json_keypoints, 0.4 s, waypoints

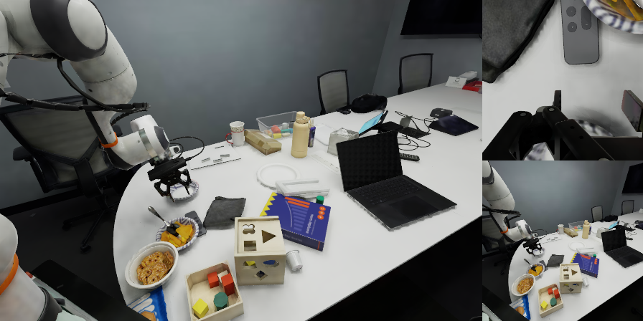R 525 121 78, 1 -28 -96, -76 63 -19, 63. Camera 23 -415 646, 77 38 -51, 42 -91 -5
{"arm": {"points": [524.2, 155.1, 193.3, 556.1, 95.5, 85.9, 493.7, 147.2, 70.4]}}

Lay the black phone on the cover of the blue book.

{"arm": {"points": [531.6, 105.1, 185.6, 551.2, 58.0, 68.4, 479.4, 109.2, 69.0]}}
